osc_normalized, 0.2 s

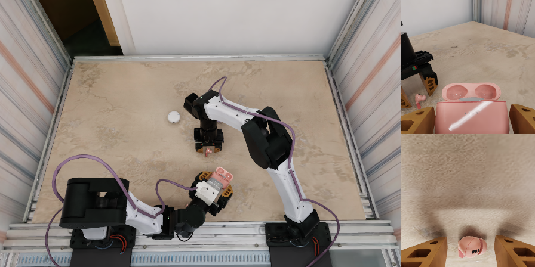R 300 -32 13, -19 -1 -98, 1 -100 1, 37. L 140 -57 118, 80 -58 -17, -59 -81 -3, 60. Camera -167 -7 962, 49 0 -87, -1 -100 -1

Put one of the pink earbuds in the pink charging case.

[0.010, -0.005, 0.000, -0.003, -0.008, -0.001, 0.30, -0.002, -0.001, -0.002, 0.002, 0.001, -0.003, 0.60]
